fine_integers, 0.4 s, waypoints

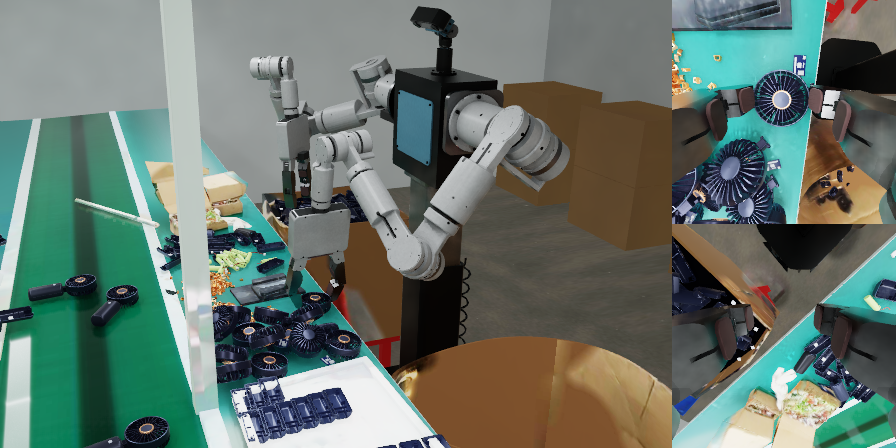R 284 -442 138, -5 5 -100, 72 69 -1, 101. L 411 99 33, 1 -20 -98, -100 -4 0, 76. Camera 949 1736 879, -32 -88 -34, -94 34 0
28432,-44228,13789,-12082,-28283,-327,10100,41068,9860,3327,21527,-20786,2193,7562

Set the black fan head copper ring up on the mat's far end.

28409,-44217,13794,-12089,-28284,-336,10100,43035,8406,7771,21847,-20527,2058,7424
